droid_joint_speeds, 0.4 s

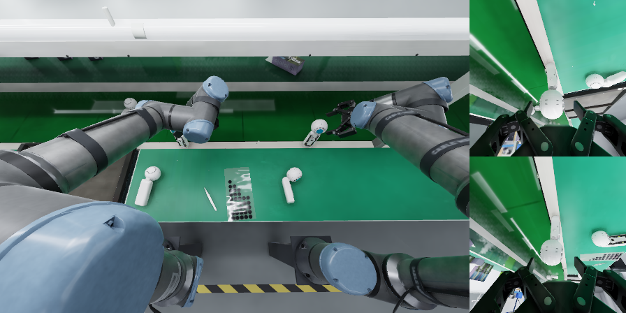R joints -104 -98 -114 -52 129 89, 504 -387 175, 22 60 -77, -97 22 -10, 87. L joints -101 -100 -113 -55 128 98, 507 238 156, 14 60 -79, -95 29 5, 88. Camera 70 3 748, 44 0 -90, 0 -100 0

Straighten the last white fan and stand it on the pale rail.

[0.39, 0.26, 0.01, -0.52, -0.55, -1.41, 0.00, 0.20, 0.52, -0.30, -0.15, -0.45, -0.82, 0.00]
